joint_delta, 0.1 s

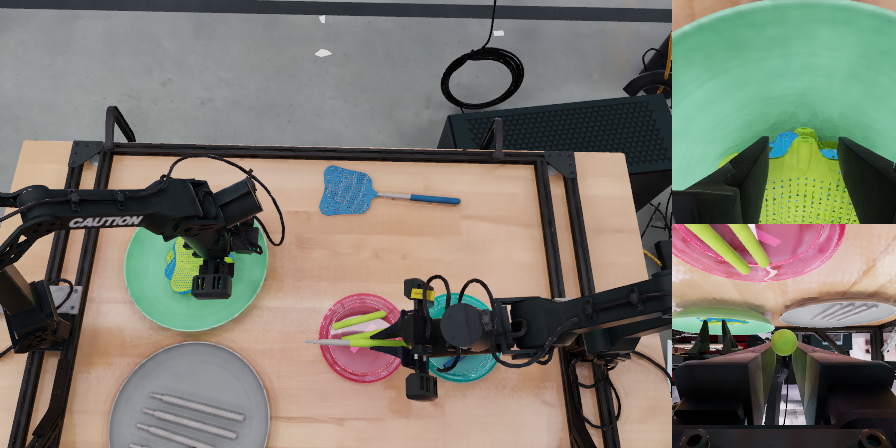R joints 5 80 25 21 4 4, -21 -97 110, 0 85 -53, -100 1 1, 12. L joints 27 102 60 -41 3 25, 134 166 41, 0 -13 -99, -100 -2 0, 37. Camera -189 -28 1021, 37 0 -93, 2 -100 1

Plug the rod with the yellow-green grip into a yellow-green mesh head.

R500500500500500500488 L500498497502500500463
